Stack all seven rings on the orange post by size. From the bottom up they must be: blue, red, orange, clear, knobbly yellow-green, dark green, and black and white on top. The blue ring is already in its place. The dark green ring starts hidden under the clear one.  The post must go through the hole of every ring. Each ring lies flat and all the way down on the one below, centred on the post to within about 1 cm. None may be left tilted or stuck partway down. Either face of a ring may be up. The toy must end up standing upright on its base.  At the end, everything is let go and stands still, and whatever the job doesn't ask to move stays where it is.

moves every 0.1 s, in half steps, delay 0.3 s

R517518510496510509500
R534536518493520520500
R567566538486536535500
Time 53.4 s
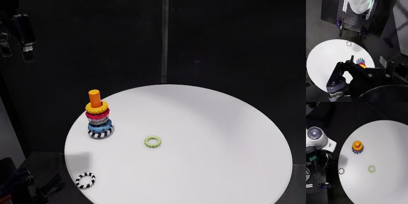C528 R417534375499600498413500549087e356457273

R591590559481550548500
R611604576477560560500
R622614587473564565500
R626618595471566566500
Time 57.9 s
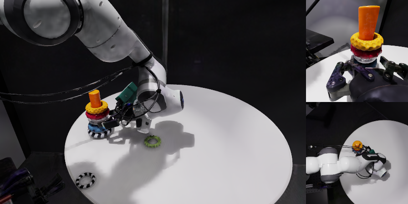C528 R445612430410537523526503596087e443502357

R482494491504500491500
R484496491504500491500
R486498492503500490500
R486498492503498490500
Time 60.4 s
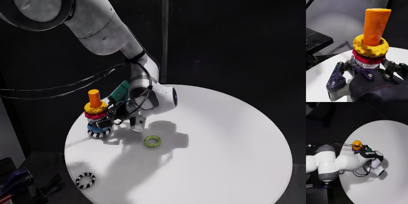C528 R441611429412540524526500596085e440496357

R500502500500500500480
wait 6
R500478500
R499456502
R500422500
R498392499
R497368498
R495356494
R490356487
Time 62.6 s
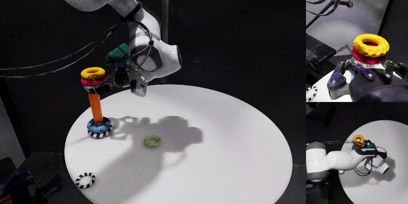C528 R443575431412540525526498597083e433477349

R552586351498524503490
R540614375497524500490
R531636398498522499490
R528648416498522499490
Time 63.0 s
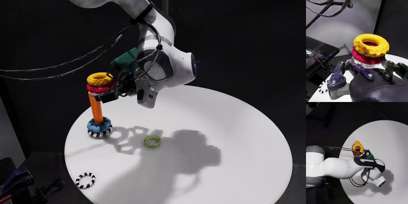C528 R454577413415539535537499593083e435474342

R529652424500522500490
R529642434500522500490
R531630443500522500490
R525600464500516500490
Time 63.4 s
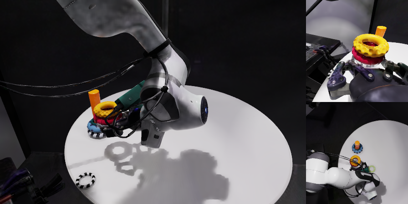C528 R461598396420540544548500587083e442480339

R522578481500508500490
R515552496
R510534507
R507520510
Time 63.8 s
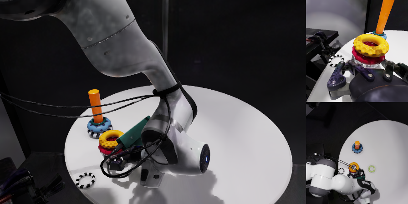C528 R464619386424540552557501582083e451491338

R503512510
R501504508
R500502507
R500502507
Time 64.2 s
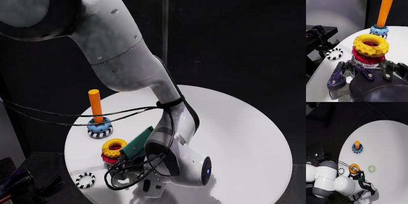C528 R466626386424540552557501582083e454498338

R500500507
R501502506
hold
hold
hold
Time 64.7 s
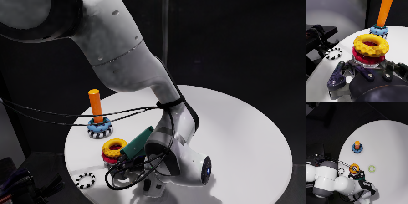C528 R466626386424540552557501582083e454498338

R498500496
R498500496
R498500496
R498500496
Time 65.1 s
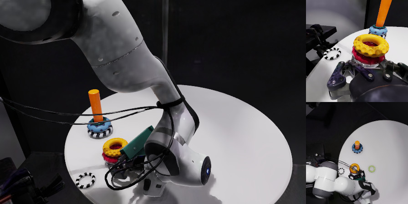C528 R466626387425540553557500582083e454498337

R498500496
R498500496498500499514
R498500496498500499505
R498500496500500500505
R496500495
R495498496
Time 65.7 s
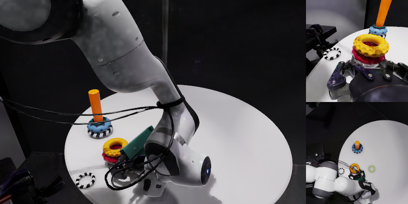C528 R466626387425540553558500582084e454498337

R495498496
R497498498
R497498498
R497498498
R497498498
hold
R520496483
R542494467
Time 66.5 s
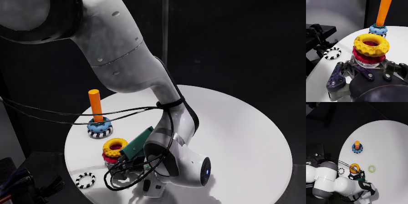C528 R466627387425540553558500581088e454498337

R577474461500496500500
R607454461498494499500
R616414500498488499500
R611384539497482498500
R561380591495474496500
R512386627492470494500
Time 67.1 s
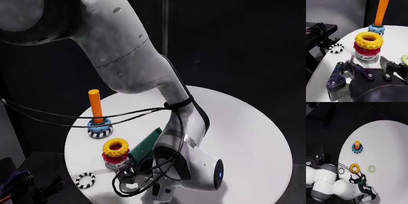C528 R473625382426542553558499581088e455498334

R458404649491470496500
R424420658489470494500
R401444648489470494500
R394462638490472493500
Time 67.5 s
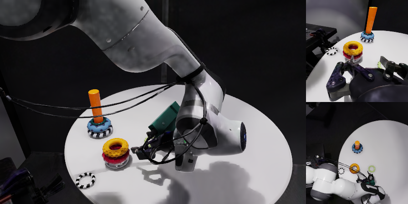C528 R485608393424545547551496586088e453495335

R380500610490476493500
R367530583492478491500
R371550555490482493500
R378554536492484494500
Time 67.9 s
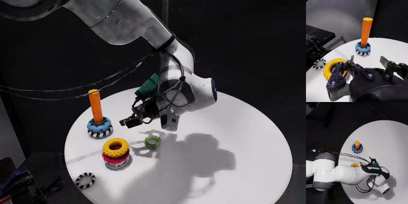C528 R470600417419548534537497593088e446491346

R406542522495488496500
R432528514497492498500
R457514510
R473506510
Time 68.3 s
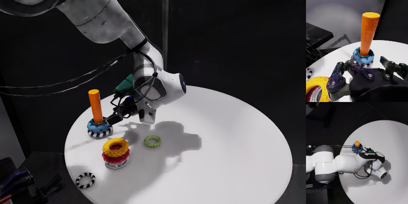C528 R450609427418552524529500596088e439490354

R482498511
R485496514
R489492514
R492490514
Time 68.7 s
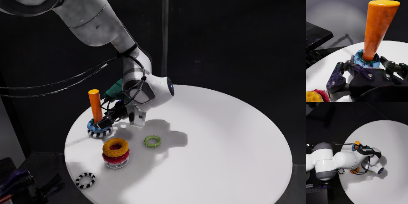C528 R442614427418553521527502596088e437490357

R495490514
R496490512
R496490512
R496490512
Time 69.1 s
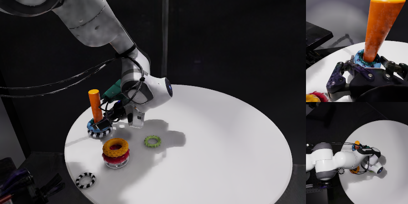C528 R441614428418553521526502596088e437490357

R496490512
R499490512
R501492508
R502494504
R504498501
R504500498
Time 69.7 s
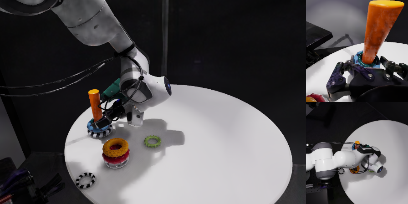C528 R440613429418553521526501597088e436490357

hold
hold
hold
hold
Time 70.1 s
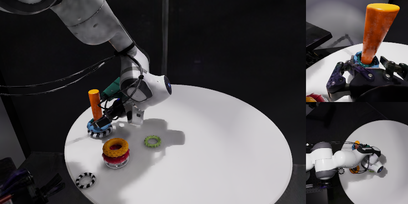C528 R441613429418553522526500596088e436489357

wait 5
R498500499502500501460
R498500499502500501460
R498500499502500501460
R498500499500500500473
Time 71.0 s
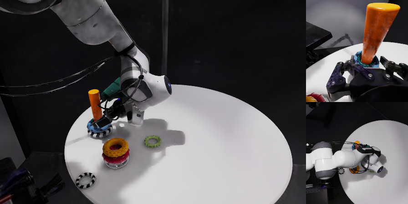C528 R441613429418553522526501597088e436489357

R500502500500500500481
R500502500500500500481
R500502500500500500481
hold
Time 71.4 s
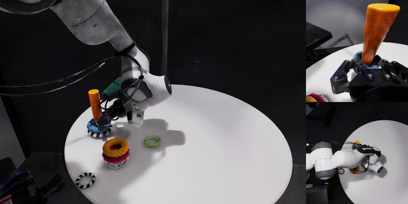C528 R441613429418553522526500597063e436489357

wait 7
R501478498
R503456500
R503424500
R504396498
R504376495
R502368491
R498370489496504499490
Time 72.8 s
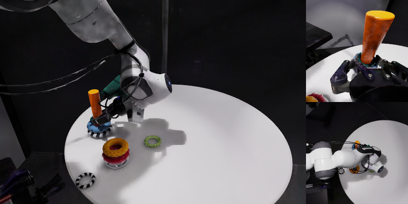C528 R441609430418553522525499597063e435487356

R498374486494504498490
R496378485493502500490
R496382485493502500490
R507386488493502500490
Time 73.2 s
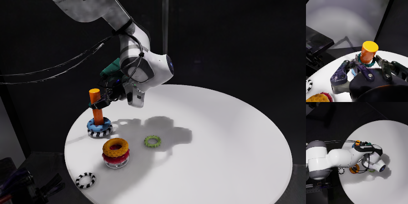C528 R442592431418552523525497597063e431478352

R516392489491504498490
R563446503491512498490
R607498518492518497490
R632556524493524500490
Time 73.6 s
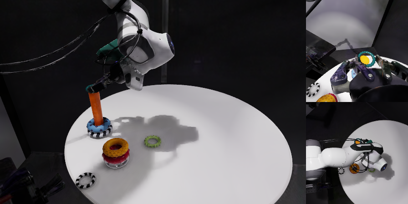C528 R441575431418551524526497596063e427471348

R641600529493526502490
R620642520495530504490
R599666512495530504490
R574676501496530502490
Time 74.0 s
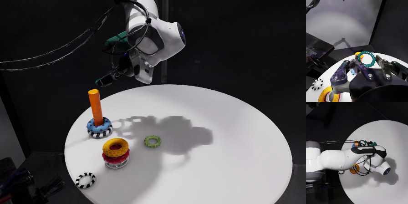C528 R454572432421553530534497594063e430472346

R560672493499526502490
R553652493500524500490
R549634495501522498490
R542604501500516497490
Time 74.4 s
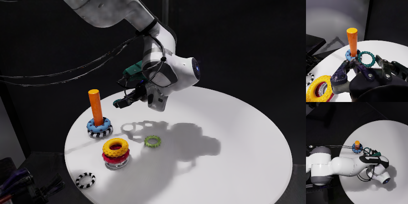C528 R466593432425553540547500588063e439484349

R532582507500508497490
R525556514
R521540518
R518528519
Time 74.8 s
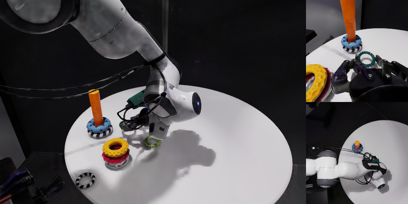C528 R471618428429552548557501582063e446497351

R517520518
R515514516
R515508516
R514506515
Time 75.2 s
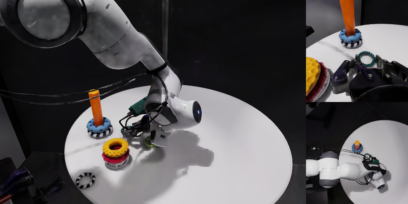C528 R472624427429553548557502582063e448502351

R514506515
R514506515
R510504513
R506504509
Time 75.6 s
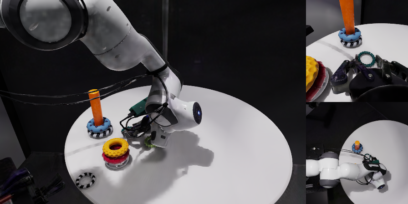C528 R472625428430553548557502582063e448503352

R504502505
hold
hold
hold
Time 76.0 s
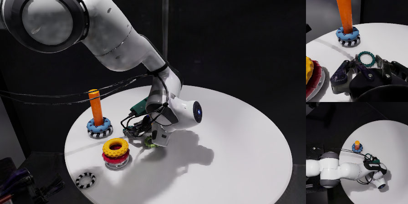C528 R474625429430553548557500582063e448504352

hold
hold
hold
hold
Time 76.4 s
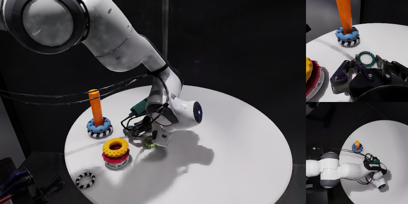C528 R474625430431553549557500582063e448505352

hold
R500500497500500500525
R500500497500500500525
R498500499500500500525
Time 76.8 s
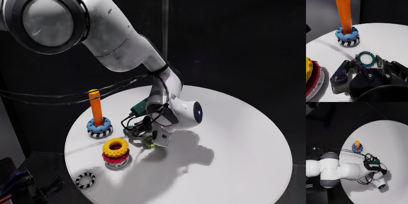C528 R474625430431553549558500582063e448505352

R498500499500500500517
hold
hold
hold
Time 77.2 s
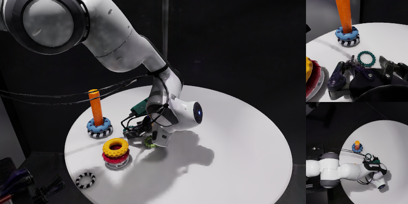C528 R474626430431553549558501582086e448505352

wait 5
R510470493
R521446486
R566430462504500505500
R603420440507500510500
R608436391508498516500
R596462352508496519500
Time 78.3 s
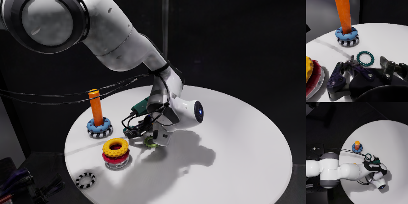C528 R476623430431553550558499581088e449504350

R561492326510494520500
R530514317510494520500
R491528323513492520500
R460532330513490520500
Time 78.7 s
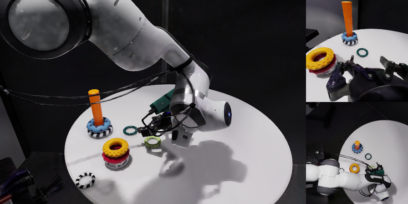C528 R491611415429545554560499580088e454504341

R420534367512490517500
R387536400511490516500
R382526451506490509500
R388512486502490504500
